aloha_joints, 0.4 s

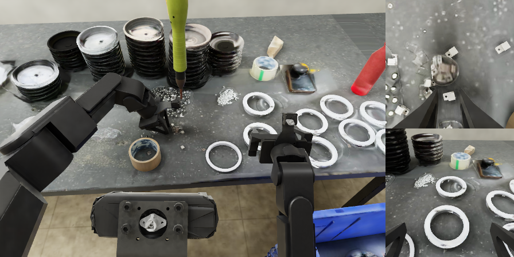R joints -4 6 -2 -120 -5 -1 53, 449 -231 132, 94 -1 -33, 0 -100 3, 99. L joints 62 -15 -59 42 38 -69 -44, 549 69 14, 0 -47 -88, -100 2 -1, 25. Camera 22 -28 665, 63 1 -78, 3 -100 0
[1.083, -0.259, -1.030, 0.736, 0.665, -1.205, -0.761, 0.25, -0.065, 0.108, -0.039, -2.096, -0.081, -0.010, 0.930, 0.99]

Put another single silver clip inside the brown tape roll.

[1.076, -0.260, -1.030, 0.743, 0.669, -1.200, -0.767, 0.09, -0.065, 0.108, -0.039, -2.096, -0.081, -0.010, 0.930, 0.99]
